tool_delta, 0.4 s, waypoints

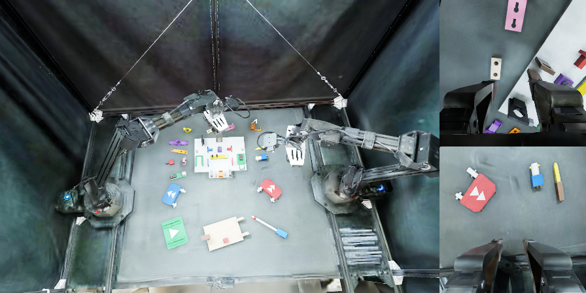R 253 884 380, 0 100 -1, 7 1 100, 26. L -46 977 558, 0 100 -1, 53 -1 -85, 39. Camera 1036, -2 90 43, 100 2 0

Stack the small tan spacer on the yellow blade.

R500500500500500500501 L504481508500501493501
